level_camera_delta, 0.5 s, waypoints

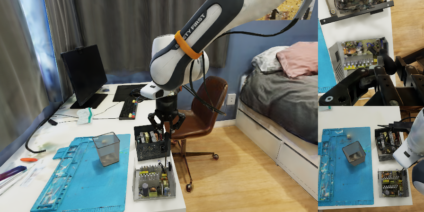R 20 368 571, 0 100 0, 100 0 -4, 20. Camera 535, -1 40 92, 100 2 0

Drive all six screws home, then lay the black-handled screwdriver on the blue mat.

R499499501500501500480
